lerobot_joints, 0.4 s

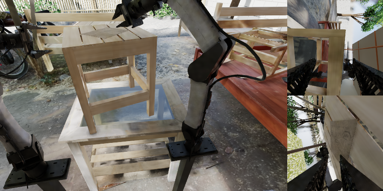R joints 36 94 133 -68 -12 83, 300 -43 471, 57 68 -47, -30 -36 -88, 30. L joints 19 89 91 -37 76 -57, 383 271 393, 50 -85 -14, 8 -11 99, 93. Camera -345 -37 581, 79 -14 -59, -17 -99 0
{"right_j1.pos": 35.9, "right_j2.pos": 93.7, "right_j3.pos": 132.5, "right_j4.pos": -67.5, "right_j5.pos": -11.9, "right_j6.pos": 83.3, "right_grip.pos": 32, "left_j1.pos": 19.2, "left_j2.pos": 88.5, "left_j3.pos": 91.1, "left_j4.pos": -36.7, "left_j5.pos": 76.0, "left_j6.pos": -57.4, "left_grip.pos": 99}

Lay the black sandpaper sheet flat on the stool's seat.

{"right_j1.pos": 33.4, "right_j2.pos": 87.4, "right_j3.pos": 128.5, "right_j4.pos": -67.5, "right_j5.pos": -14.8, "right_j6.pos": 82.9, "right_grip.pos": 59, "left_j1.pos": 19.2, "left_j2.pos": 88.5, "left_j3.pos": 91.1, "left_j4.pos": -36.7, "left_j5.pos": 76.0, "left_j6.pos": -57.4, "left_grip.pos": 100}
